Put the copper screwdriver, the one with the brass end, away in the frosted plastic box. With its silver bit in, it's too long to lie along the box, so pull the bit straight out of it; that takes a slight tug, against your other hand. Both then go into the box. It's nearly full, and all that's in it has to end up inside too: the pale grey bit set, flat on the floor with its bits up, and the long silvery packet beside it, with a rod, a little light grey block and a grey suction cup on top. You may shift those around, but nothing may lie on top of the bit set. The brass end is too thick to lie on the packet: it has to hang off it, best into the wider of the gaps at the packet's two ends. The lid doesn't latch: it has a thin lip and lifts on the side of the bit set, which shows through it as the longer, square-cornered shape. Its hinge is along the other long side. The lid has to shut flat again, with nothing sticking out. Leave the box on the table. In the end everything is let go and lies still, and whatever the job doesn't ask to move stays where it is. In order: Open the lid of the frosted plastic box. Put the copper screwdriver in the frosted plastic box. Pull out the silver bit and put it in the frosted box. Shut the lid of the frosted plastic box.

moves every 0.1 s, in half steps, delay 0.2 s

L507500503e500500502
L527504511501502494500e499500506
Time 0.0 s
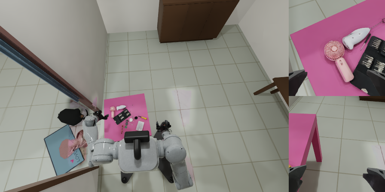C567 R544827320488559580599499516079e563742205 L391824341522581555593501463078e410755235

L558508522501504485500e497502515
L582512531500506480500e495502524
L606512535497508476500e494502530
L623516531495508475500e493500534
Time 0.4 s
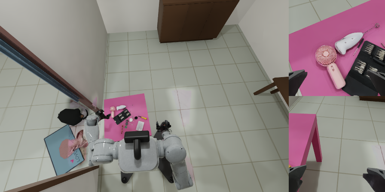C567 R544827320488559580599499516079e563742205 L401825345530578555592492461078e410755237

L636518524490510472500e491500537
L643524510485512470500e491498543
L641526498482510471500e491496543
L637532481476510474500e491496543
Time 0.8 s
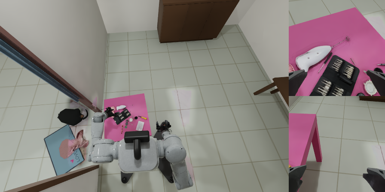C567 R544827320488559580599499516079e563742205 L425828349547574549587473458078e409755243

L627536464471510478500e489494545
L614540451467510480500e489492545
L593544439464510485500e491490543
L575548429463508491500e490490541
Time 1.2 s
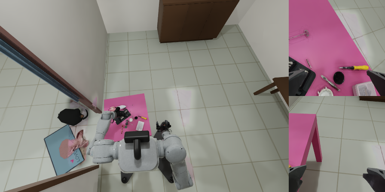C567 R544827320488559580599499516079e563742205 L452834344564570533577449461078e407754251

L553548425464506495500e490488537
L536546421465506499500e489488535
L519542424466506503500e490488531
L505538429468506505500e492488528
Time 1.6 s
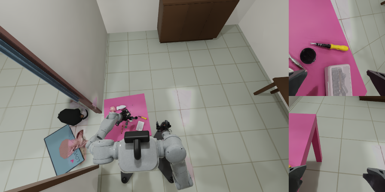C567 R544827320488559580599499516079e563742205 L467843330570570512571434474078e405752258

L497532439474502504500e493488524
L490528451478502505500e492490518
L488520464485502505500e495492513
L490510484493500504500e496496509
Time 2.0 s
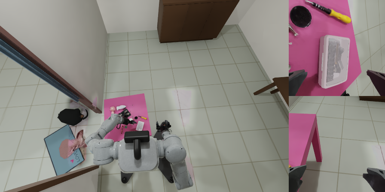C567 R544827320488559580599499516079e563742205 L469851314569572494571431488078e403750263

L494504493e498498502
hold
hold
hold
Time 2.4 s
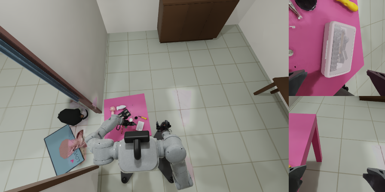C567 R544827320488559580599499516079e563742205 L468852312568573491572431490078e404750266

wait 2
L512526508500510500466
L526550515500518498466
L530548518499516496479
L525548513498512498481
L528552506498512500484
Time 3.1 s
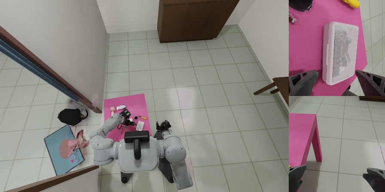C567 R544827320488559580599499516079e563742205 L473859313569571485569430484046e414752273

L531532502500506500491
L520514498
L511496496
L515480493
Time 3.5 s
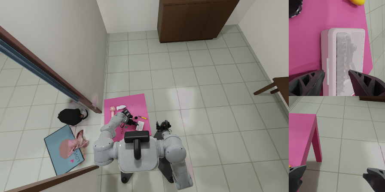C567 R544827320488559580599499516079e563742205 L478865314568571481568429481030e426754281

L511474494
L513474493
L510490492
L505506493
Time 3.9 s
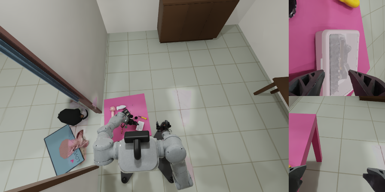C567 R544827320488559580599499516079e563742205 L479862314568571481569430481030e422754279

L509510492
L513504493
L525474493501500504500
L534448489501500506500
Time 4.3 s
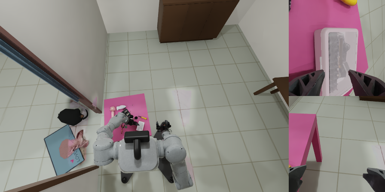C567 R544827320488559580599499516079e563742205 L480862313568571481569430481030e420754277

L548440486505502513500e451494461
L552452483507502523500e472500465
L557462478508504527500
L555472478508502527500
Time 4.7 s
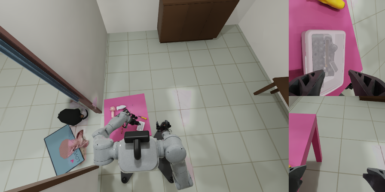C567 R544827320488559580599499516079e563742205 L487853312557581484578441479030e415754271

L561480479510500527500
L561488479508500527500e541516501
L562498476506500527500e549512518
L554506486511504530500
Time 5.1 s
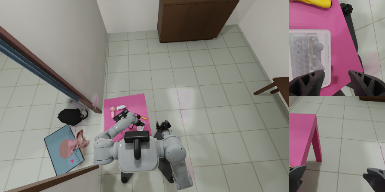C567 R544827320488559580599499516079e563742205 L495850310540591489588459477030e419757266

L562516483510504528500
L559528479507502531500
L522500481502500518500e535502513
L486464493e472492510
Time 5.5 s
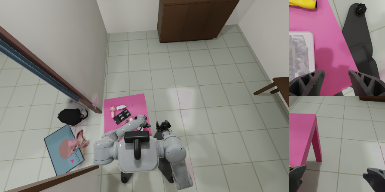C567 R544827320488559580599499516079e563742205 L505852308518598496595482474030e430760269

L439442513502496502500
L434428506502494498500
L420430501501490496500
L420436497499490496500e404466490
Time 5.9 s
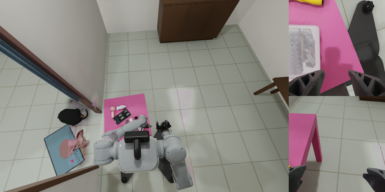C567 R544827320488559580599499516079e563742205 L500845307512599496596487475030e427759269

L416438498499490496500e401456497
L413434506503490497500
L412434509502488498500
L415436502500490498500
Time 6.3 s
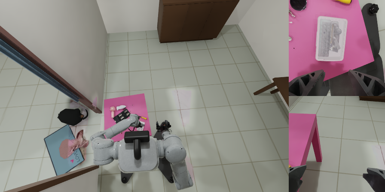C567 R544827320488559580599499516079e563742205 L482832306515599496597485483030e408752266

L412438500502490500500e415428487
L414438498502490498500e417418485
L447460503502494500500
L485486505
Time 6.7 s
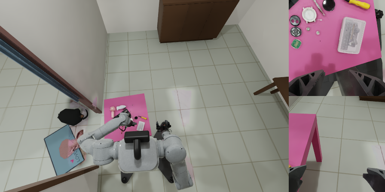C567 R544827320488559580599499516079e563742205 L462818306517599497598483491030e392740262

L504498501
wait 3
L513528505501500487500
L522556509503502477500
L514570499501502477500
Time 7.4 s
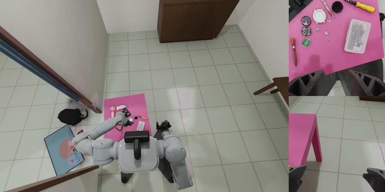C567 R544827320488559580599499516079e563742205 L462817309521598500597479491030e388736261

L516570499501502477500
L516572501501502475500
L516570499499502476500
L514572499499502478500e515514511
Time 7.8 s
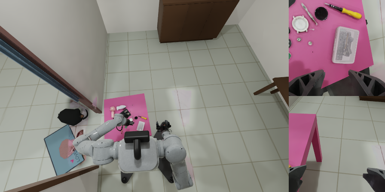C567 R544827320488559580599499516079e563742205 L466828311537593503592464488030e389738259

L519574502501500475500e522520516
L513570505501502477500
L514570507502502479500
L515570511503502477500
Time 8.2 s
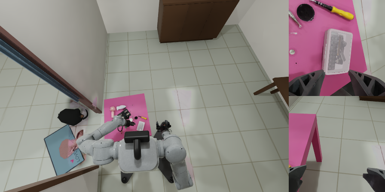C567 R544827320488559580599499516079e563742205 L471842312554584503583447486030e393742260

L514568509503500477500
L514572507502500481500
L517568504503502483500
L511550504502502489500
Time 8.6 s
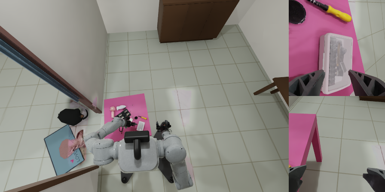C567 R544827320488559580599499516079e563742205 L476855314569572505572433483030e402749265

L508536498
L515526495
L521514491
L515506493
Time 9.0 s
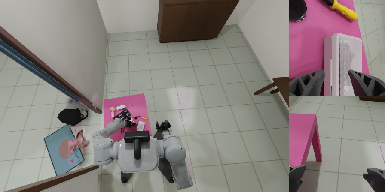C567 R544827320488559580599499516079e563742205 L480864314574568505567428482030e413754270

L509498494
L507490494
L504486491
L502486491
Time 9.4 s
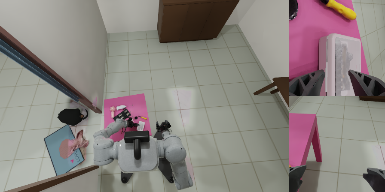C567 R544827320488559580599499516079e563742205 L482864315573568505567428481030e414754270

L506482490
L506478490
L504486491
L502498491
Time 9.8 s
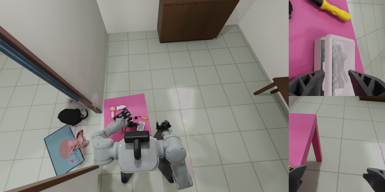C567 R544827320488559580599499516079e563742205 L482861314573568505568429481030e411753269

L500502492
L500502492
L500502492
L500502492
L499502494
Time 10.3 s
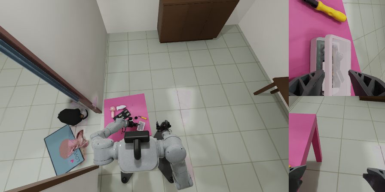C567 R544827320488559580599499516079e563742205 L483859314574568505567428481030e410753268

hold
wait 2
L500504500
L498508500
L498510500
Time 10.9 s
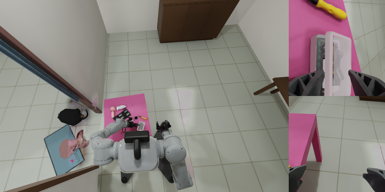C567 R544827320488559580599499516079e563742205 L483860313573568505567428482030e410753268

L498510500
L504506501
L509502502
L513502501
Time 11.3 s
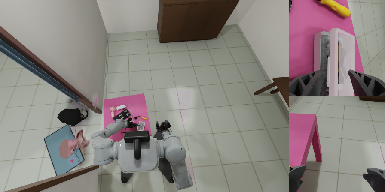C567 R544827320488559580599499516079e563742205 L482861313574568505567428482030e411753268

L515502501
L516486499500502502500
L518468496499502504500
L529454494497506515500
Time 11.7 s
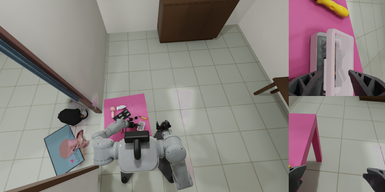C567 R544827320488559580599499516079e563742205 L484861313573568505568429482030e411754268

L543448491497510525500
L556450492498512527500
L555462490500510531500
L557474490501508533500
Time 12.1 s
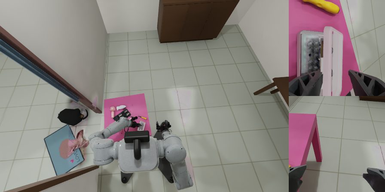C567 R544827320488559580599499516079e563742205 L490854311559581498579442480030e409753266

L565478486499508533500
L563492489499506535500
L565498488501506533500
L564514484501504535500e598518528
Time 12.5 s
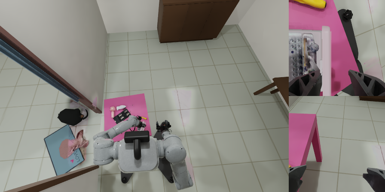C567 R544827320488559580599499516079e563742205 L500851308535594496591465476030e420757268

L566526482502502536500e613510531
L522492497503502522500
L481456508
L445454518500506500500
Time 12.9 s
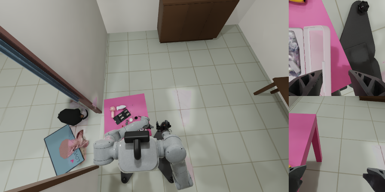C567 R544827320488559580599499516079e563742205 L510853305515599496595485474030e434760271

L445460512499512496500
L436464518502514498500e428472526
L461472519504508499500e448472534
L458476521504510501500
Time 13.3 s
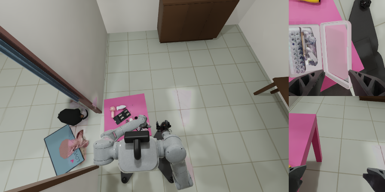C567 R544827320488559580599499516079e563742205 L498844306515599493594484469030e425758271

L446474516502516498500
L433474523502514498500
L455478518502510500500e454460532
L465480516502508500500e459458539
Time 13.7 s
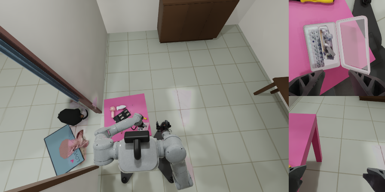C567 R544827320488559580599499516079e563742205 L489841308515599492591484461030e415753275

L463482516502510500500
L464486514502508500500
L474488512502506500500
L480490510502506500500e480466529
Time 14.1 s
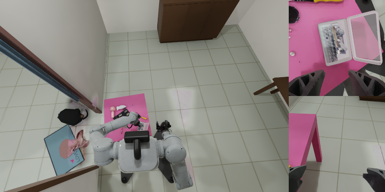C567 R544827320488559580599499516079e563742205 L481837310515598491588482455030e406745280

L484490510e481462537
L482492512
L488492509502504502500
L490494508
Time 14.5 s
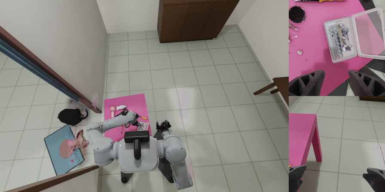C567 R544827320488559580599499516079e563742205 L477836310515598491587482453030e403741283

L491494508e491474524
L490494508500502500500e492470528
L488494511
L491496508
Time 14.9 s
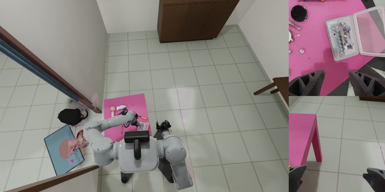C567 R544827320488559580599499516079e563742205 L476835310515598490586482452030e401738285

L497498505
L499498506
L501498506
L499498506
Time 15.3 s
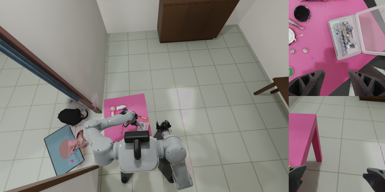C567 R544827320488559580599499516079e563742205 L474835311515598490586482451030e401736286

L499498504
hold
hold
hold
hold
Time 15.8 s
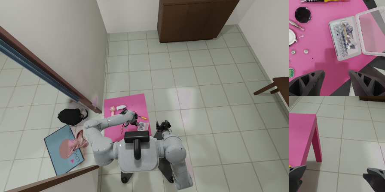C567 R544827320488559580599499516079e563742205 L474834311515598491586483451030e400735286

L473514498502514502500
L446526495505526503500
L454522494503518503500
L454522494503518505500e489470517
L444528496505526505500e489464523
L449524499503518505500
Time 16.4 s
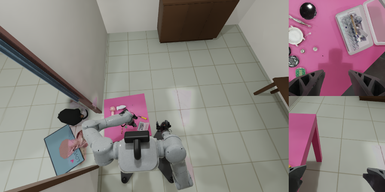C567 R544827320488559580599499516079e563742205 L467838311512599492578485439030e398733286

L450522496503518505500
L444528496505526505500
L452522494503516503500
L454522496503516503500e497476515
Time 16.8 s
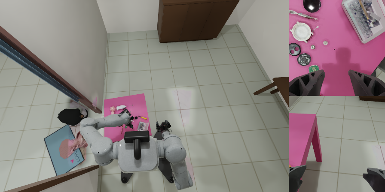C567 R544827320488559580599499516079e563742205 L457843310508599494567490426030e396728288

L444528498505526505500e498474519
L450522496503520505500
L454522494503518503500
L444528498505524505500
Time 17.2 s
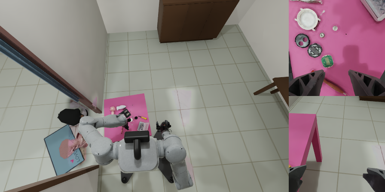C567 R544827320488559580599499516079e563742205 L447848309505600496555494417030e395725290

L452522494503518505500
L460518496503514503500
L461518498504516501500
L456520495503516503500
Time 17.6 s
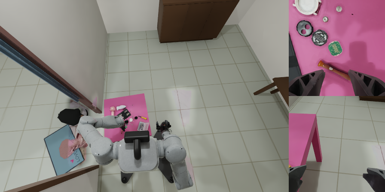C567 R544827320488559580599499516079e563742205 L438852309502600498542498409030e394723291

L466516495501512504500
L485508499500554502500
L498502500500596500500
L498498500500610500500
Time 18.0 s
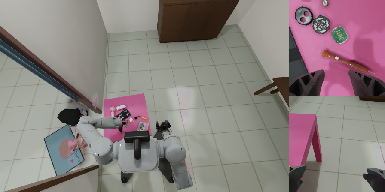C567 R544827320488559580599499516079e563742205 L432856308500600500519500402030e396721293

L494498499500610502500
L493500497498610502500
L495500497498612502500
L492500500500612502500e552480540
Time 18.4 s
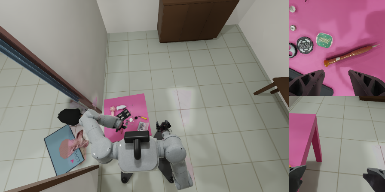C567 R544827320488559580599499516079e563742205 L433856308501600501450501413030e403716302

L492498500500610502500e554484533
L491508498500572502500
L494516499498538502500
L497514497498516502500
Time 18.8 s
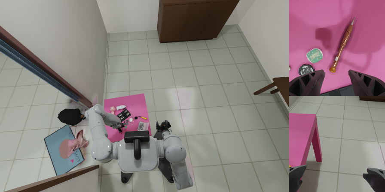C567 R544827320488559580599499516079e563742205 L432856309501600501402501478030e414713310

L500514492498514500500
L500514492500518500500
L500514492498516500500
L500510492498508500500
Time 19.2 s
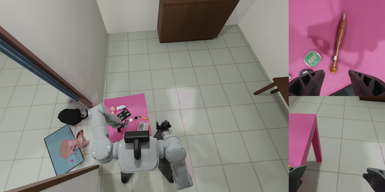C567 R544827320488559580599499516079e563742205 L432858309500600501400500491030e418714312

L501510494498510500500
L500512492498514500500
L502514491498514498500
L500514492498512498500
